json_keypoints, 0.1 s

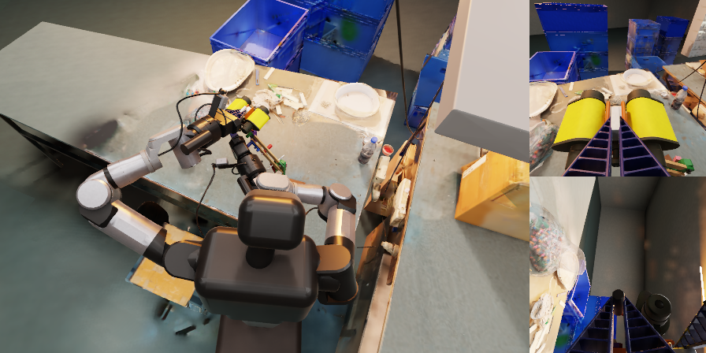R 503 159 357, 81 59 0, -7 11 99, 13. L 521 103 444, 81 -54 -25, -54 -84 6, 10. Camera -172 -22 1221, 49 3 -87, 8 -100 1
{"right": {"points": [405.7, 88.7, 357.5, 504.0, 157.4, 340.5, 501.6, 160.9, 373.3]}, "left": {"points": [424.2, 167.1, 473.6, 513.0, 90.3, 444.7, 529.0, 115.1, 442.9]}}

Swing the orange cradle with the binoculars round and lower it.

{"right": {"points": [406.1, 88.2, 356.9, 503.8, 157.7, 346.4, 502.4, 159.8, 366.2]}, "left": {"points": [426.1, 165.9, 473.6, 517.6, 93.3, 444.4, 528.4, 110.0, 443.2]}}
